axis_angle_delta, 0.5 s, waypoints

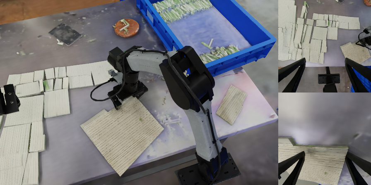R 350 -66 22, -6 16 -99, 31 -93 -17, 98. L 271 289 306, 44 -3 -90, -2 -100 2, 98. Camera -109 31 813, 52 -17 -84, -31 -95 0

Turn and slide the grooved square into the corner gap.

right position: -0.3 1.1 0.2; rotation: 0.58 0.24 0.78 2.6
left position: 0.0 0.0 0.0
